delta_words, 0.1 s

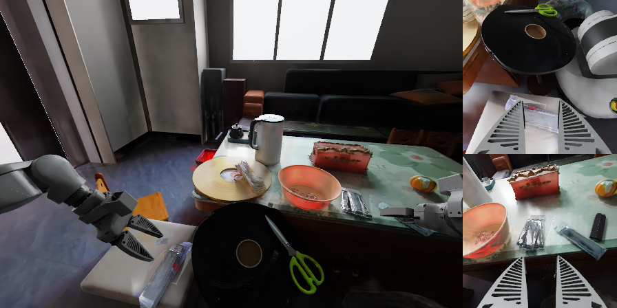R 509 433 426, 3 70 71, 96 19 -22, 59. L -240 515 383, 56 82 6, -3 9 -100, 66. Base. Camera 531, 0 46 89, 100 0 0

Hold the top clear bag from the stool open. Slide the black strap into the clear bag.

R right 54 down 3 away 21 tipnear 6 cw 9 tipleft 1 open 1 L right 7 down 4 away 6 cw 5 close 1 B500500500
